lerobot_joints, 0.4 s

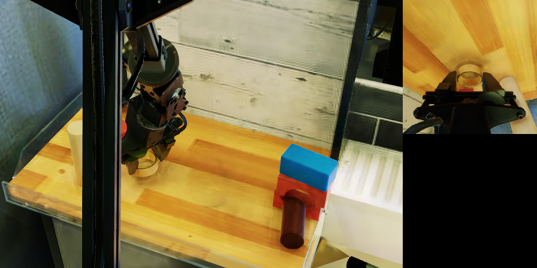R joints 22 33 18 40 24 -75, 338 177 27, 19 33 -93, -89 45 -2, 39. Camera -144 -138 534, 70 33 -64, 43 -90 0
{"j1.pos": 22.4, "j2.pos": 32.6, "j3.pos": 18.3, "j4.pos": 39.7, "j5.pos": 24.0, "j6.pos": -75.3, "grip.pos": 70}

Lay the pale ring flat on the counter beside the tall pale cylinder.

{"j1.pos": 23.0, "j2.pos": 33.3, "j3.pos": 18.9, "j4.pos": 42.0, "j5.pos": 22.7, "j6.pos": -77.2, "grip.pos": 62}
